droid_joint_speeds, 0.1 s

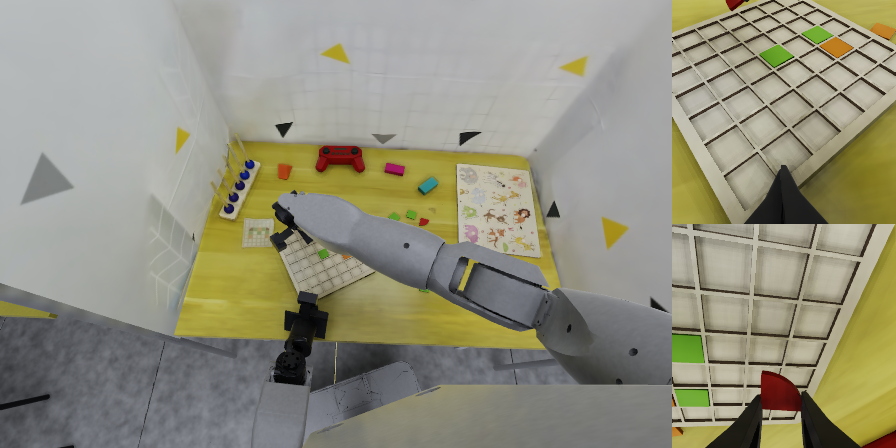R joints -29 -11 55 66 70 -28 77, 570 -18 57, 17 -20 -96, 95 31 10, 24. L joints -23 10 -20 -91 -4 6 7, 389 36 23, 74 -43 -51, -50 -86 -1, 0. Torso joints -140. Base. Head -17 64. Camera 178 37 886, 42 -13 -90, -31 -95 -1

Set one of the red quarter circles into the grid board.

[0.06, 0.16, 0.00, -0.10, 0.18, -0.48, 0.00, 0.76, 0.00, 0.00, 0.00, 0.00, 0.00, 0.00, 0.00, 1.00, 0.000, 0.000, 0.000, 0.00, 0.00, 0.00]
